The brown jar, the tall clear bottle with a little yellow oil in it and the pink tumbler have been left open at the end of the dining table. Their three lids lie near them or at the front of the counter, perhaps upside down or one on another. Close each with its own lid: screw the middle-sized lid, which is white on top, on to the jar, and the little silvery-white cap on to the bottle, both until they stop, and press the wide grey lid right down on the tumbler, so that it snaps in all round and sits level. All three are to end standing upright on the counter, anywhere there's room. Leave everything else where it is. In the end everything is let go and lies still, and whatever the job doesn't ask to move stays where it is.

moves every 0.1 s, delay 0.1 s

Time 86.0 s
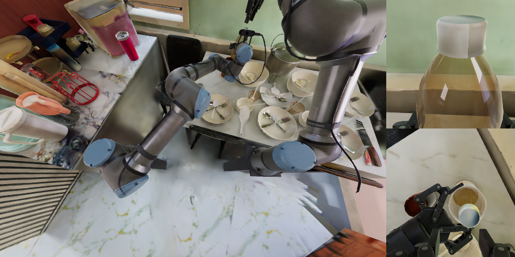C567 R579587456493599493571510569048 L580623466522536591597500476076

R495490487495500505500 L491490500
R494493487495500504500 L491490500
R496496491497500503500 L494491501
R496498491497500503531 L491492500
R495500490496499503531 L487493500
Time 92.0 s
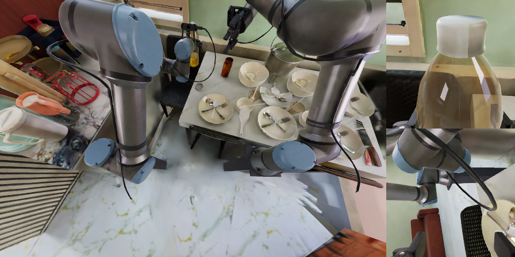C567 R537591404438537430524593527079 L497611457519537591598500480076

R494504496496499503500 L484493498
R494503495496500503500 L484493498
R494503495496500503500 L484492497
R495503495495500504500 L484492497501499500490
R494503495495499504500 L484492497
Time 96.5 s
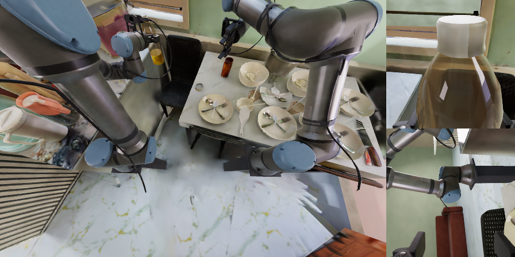C567 R531593399436518425512598514079 L433597444514535593599499485076

L484494496500499500490
L485494497
L485494497
L484494497501499501490
L484495496
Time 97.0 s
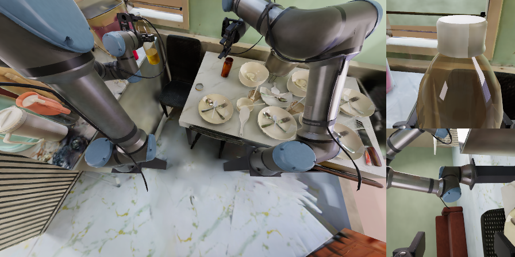C567 R531593399436518425512598514079 L426595443513536593599499487076

L484495496
L484495497
L484495497501499500490
L483495497
L484494497
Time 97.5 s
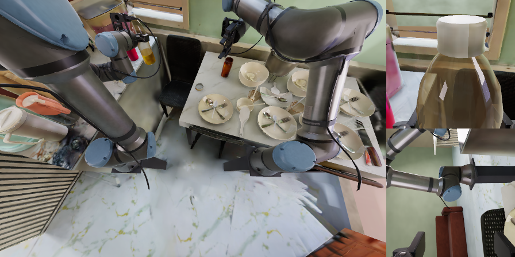C567 R531593399436518425512598514079 L419594441511535593599499488076

L484495497
L485496497501499500490
L484497497
L484496498
L483496498501499500490
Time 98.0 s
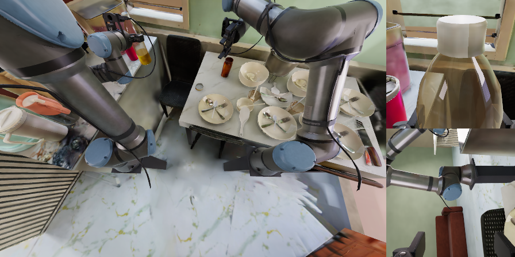C567 R531593399436518425512598514079 L412594440511535593599499489076

L483496498
L483497497
L484497497
L485498498500499500490
L484498498
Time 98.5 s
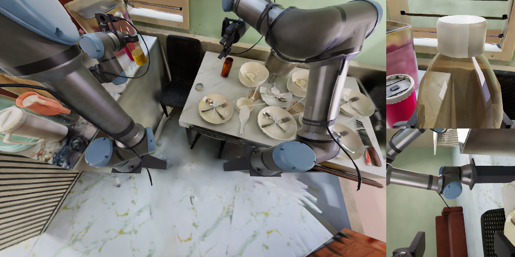C567 R531593399436518425512598514079 L404593439510535593600499490076

L484499498
L483499498501499500490
L484499499
L483499499501498501490
L483500499
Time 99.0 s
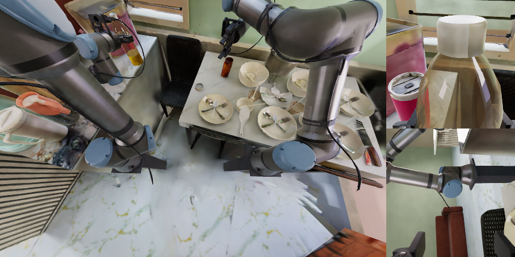C567 R531593399436518425512598514079 L397594439508535594600499492076

L484500499
L484501499
L485503500500499500490
L484504500
L484503500501498500490
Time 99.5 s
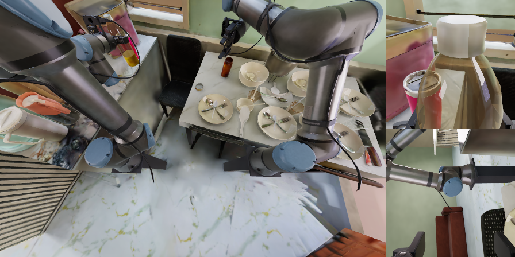C567 R531593399436518425512598514079 L390595438506535594600499494076

L483502500
L484503501
L484503501
L485502501500499500490
L485503501
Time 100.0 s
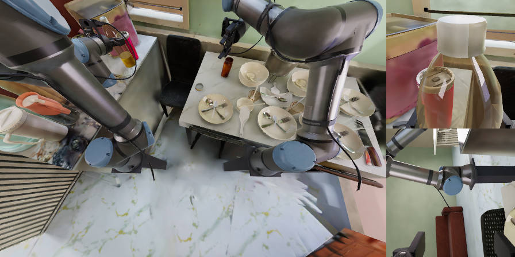C567 R531593399436518425512598514079 L383597438505534594600499495076

L485505501500498500490
L484506502
L485505502
L485506502501499500490
L485506502
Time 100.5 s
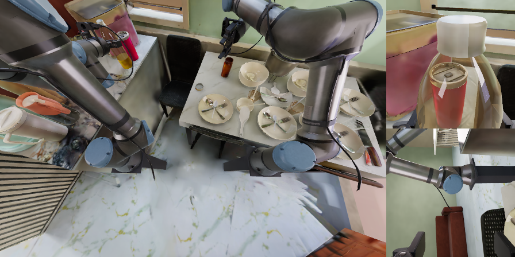C567 R531593399436518425512598514079 L376600439503535594600499497076

L485506502501498500490
L486504502
L488505502
L489506502501499501490
L491507502
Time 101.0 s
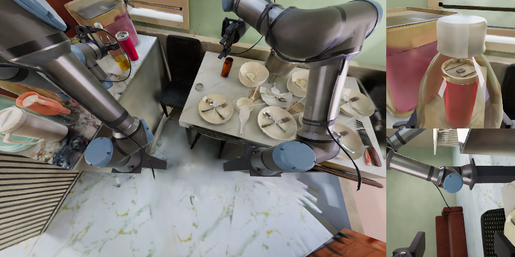C567 R531593399436518425512598514079 L371604439502534594600498499076

L492506502501498501490
L492505502
L493505501
L493504501
L494503501500499500490
